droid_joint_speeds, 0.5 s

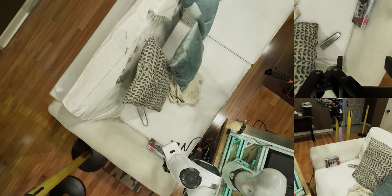R joints 0 -17 -5 -148 -1 139 -3, 450 -32 667, 12 1 -99, 2 100 1, 69. Camera 612 -204 1658, 2 -5 -100, -95 -32 0

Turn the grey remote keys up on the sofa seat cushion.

[-0.03, 0.34, 0.01, 0.07, -0.01, 0.23, 0.22, 0.23]
